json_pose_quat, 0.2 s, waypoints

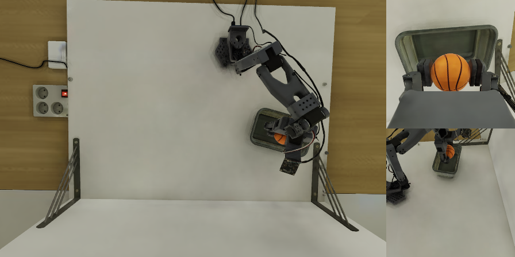R 214 131 88, 25 11 -96, 27 94 18, 57. Camera 163 -131 726, 6 2 -100, -2 100 2
{"arm": {"position": [0.214, 0.131, 0.088], "rotation": [0.115, 0.148, 0.979, 0.076], "gripper": 0.057}}

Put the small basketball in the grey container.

{"arm": {"position": [0.214, 0.135, 0.063], "rotation": [0.082, 0.142, 0.985, 0.050], "gripper": 0.044}}
